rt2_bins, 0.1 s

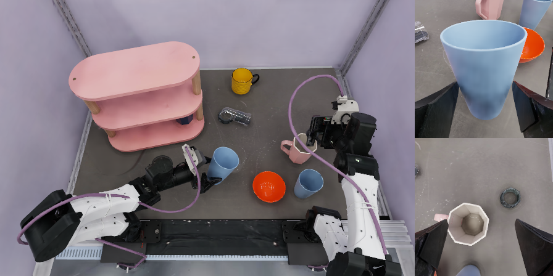R 281 -335 205, 86 2 -51, 1 -100 -2, 88. L 175 21 148, 38 -91 -17, -92 -39 4, 70. Camera -165 10 960, 49 4 -87, 1 -100 -4

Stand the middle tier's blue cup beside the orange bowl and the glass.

0 128 128 128 128 128 128 0 124 119 118 128 128 112 171
